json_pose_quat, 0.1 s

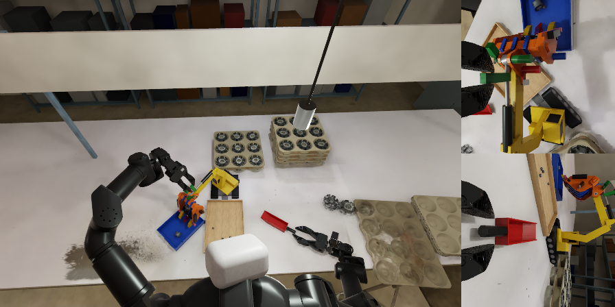R 387 -364 30, 55 79 -25, 82 -57 0, 38. L 536 184 306, 0 -36 -93, 70 -67 26, 16. Camera -57 16 1258, 64 -3 -77, -5 -100 0
{"right": {"position": [0.387, -0.364, 0.030], "rotation": [0.283, -0.701, -0.367, -0.542], "gripper": 0.038}, "left": {"position": [0.536, 0.184, 0.306], "rotation": [0.172, 0.911, 0.368, -0.070], "gripper": 0.016}}

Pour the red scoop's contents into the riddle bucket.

{"right": {"position": [0.386, -0.364, 0.030], "rotation": [0.283, -0.702, -0.366, -0.542]}, "left": {"position": [0.531, 0.191, 0.300], "rotation": [0.168, 0.913, 0.364, -0.069], "gripper": 0.000}}
